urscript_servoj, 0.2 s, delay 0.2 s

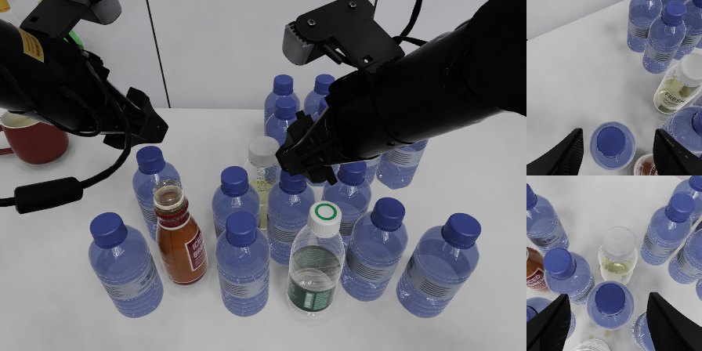R joints 40 86 -59 -2 27 -1, 317 -60 208, 52 42 -74, 63 -78 1, 53. L joints -30 82 -60 1 30 0, 349 124 212, 58 -32 -75, -49 -87 -1, 52. Camera 34 -16 440, 72 0 -70, 1 -100 1
servoj([0.6908, 1.5019, -1.0356, -0.0297, 0.4671, -0.0217]) # right
rq_move(119) # right
servoj([-0.5212, 1.4284, -1.0452, 0.0187, 0.5269, 0.0032]) # left
rq_move(122) # left

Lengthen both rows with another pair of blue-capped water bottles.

servoj([0.6853, 1.5251, -1.0386, -0.0131, 0.4607, -0.0359]) # right
rq_move(118) # right
servoj([-0.5004, 1.4562, -0.9703, 0.0096, 0.4656, 0.0103]) # left
rq_move(118) # left
